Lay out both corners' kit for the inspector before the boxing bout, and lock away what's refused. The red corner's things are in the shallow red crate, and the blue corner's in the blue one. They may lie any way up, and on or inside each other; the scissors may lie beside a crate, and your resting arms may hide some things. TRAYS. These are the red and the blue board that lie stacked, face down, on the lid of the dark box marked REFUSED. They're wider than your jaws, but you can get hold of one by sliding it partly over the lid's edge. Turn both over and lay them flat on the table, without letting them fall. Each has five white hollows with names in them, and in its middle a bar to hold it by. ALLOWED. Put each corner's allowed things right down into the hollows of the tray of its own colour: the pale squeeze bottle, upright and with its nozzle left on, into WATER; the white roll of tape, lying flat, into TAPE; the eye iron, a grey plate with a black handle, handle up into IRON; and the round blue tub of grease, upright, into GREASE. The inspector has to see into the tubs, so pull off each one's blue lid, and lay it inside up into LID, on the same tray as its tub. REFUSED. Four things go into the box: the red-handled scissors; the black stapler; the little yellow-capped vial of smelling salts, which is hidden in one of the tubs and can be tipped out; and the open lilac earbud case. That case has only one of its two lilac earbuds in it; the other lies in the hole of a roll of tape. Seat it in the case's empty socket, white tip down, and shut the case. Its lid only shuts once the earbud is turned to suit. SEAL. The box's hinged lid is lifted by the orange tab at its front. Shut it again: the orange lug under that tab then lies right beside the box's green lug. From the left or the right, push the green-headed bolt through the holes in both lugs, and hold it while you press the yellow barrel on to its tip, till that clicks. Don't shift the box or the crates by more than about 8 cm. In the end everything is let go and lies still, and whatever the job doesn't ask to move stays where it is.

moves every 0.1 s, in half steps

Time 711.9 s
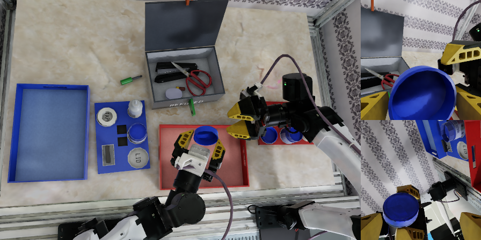C573 R560664287405526484530589467072 L543657277542510590588473462061

R504496496 L440574461446518546490
R502496500 L430578459446518544490
R500496502 L426576455446518540490
L422576454448518538490
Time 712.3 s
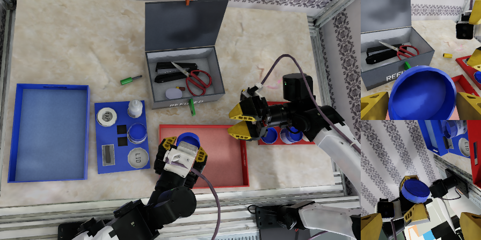C573 R561663286405525483529589466072 L532665274543538582590482461061

R500502502 L422576452448518536490
R500504502 L448558460461516526490
L450554458461518524490
L448552460461518524490
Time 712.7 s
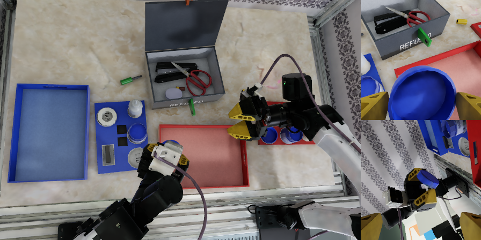C573 R561663286405524482529589465072 L523675270539559570591488460061

L455536468469514519490
L455538466469516519490
L454546464465520520490
L445554467461520524490
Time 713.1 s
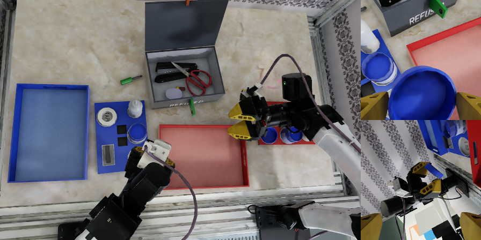C573 R561663286405524482529589465072 L514683268534573559591492459061

L443560469457520528490
L455564468455524528490
L461566470453524528490
L471564475453524528490
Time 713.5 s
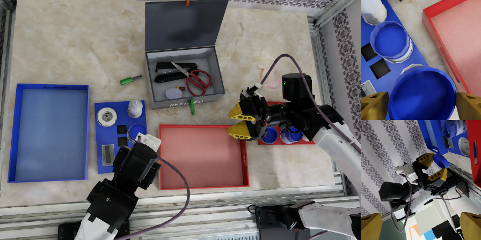C573 R561663286405524482529589465072 L506694267523589540589497454061

L477558479455522526490
L487546487457522524490
L492540492459518522490
L494528490467514517490
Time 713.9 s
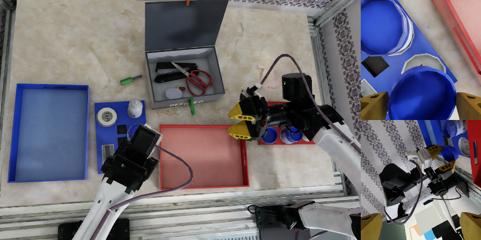C573 R561663286405524482529589465072 L504703268513597520584500446061

L499520488471510515490
L499516486473508513490
L501514486475506513490
L495516482482504509490
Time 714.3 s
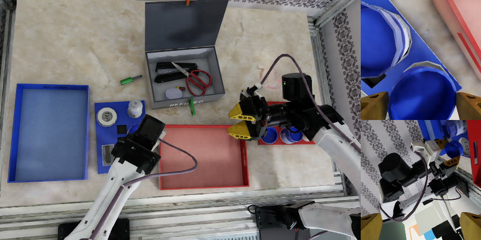C573 R561663286405524482529589466072 L505706271508599511582500443061

L493514476486502507490
L491514474488502505490
L493520474488500503490
L491524476488500503490
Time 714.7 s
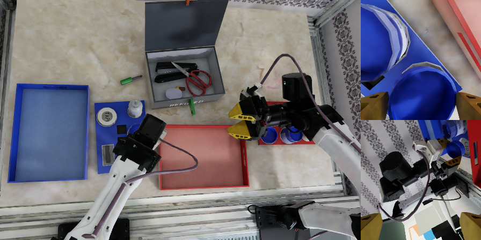C573 R561663287405524482529589466072 L506707270508599510582499443061

L491522474488500503490
L491520474488500503490
L491516476490500504490
L491514476490500504490
L491514476490500504490
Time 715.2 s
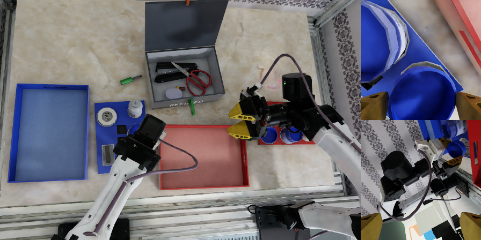C573 R561663287405524482529589466072 L505708270507599509582499443061

L491514476490500504490
L493512480490500504490
L495508484492500502490
L496504490
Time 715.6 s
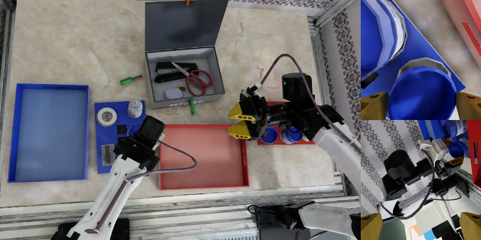C573 R561663287405524482529589466072 L505709269506600507582499443061

L498502490
L498500492
L498500492
L498500492
L498500494
L498500494
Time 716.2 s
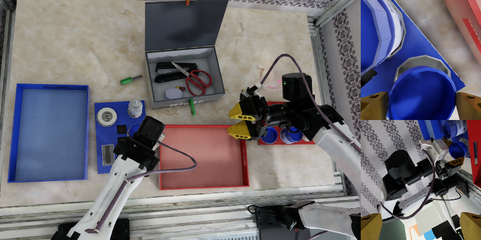C573 R561663287405524482529589466072 L504710268506600506582498443061

L500498496
hold
hold
hold
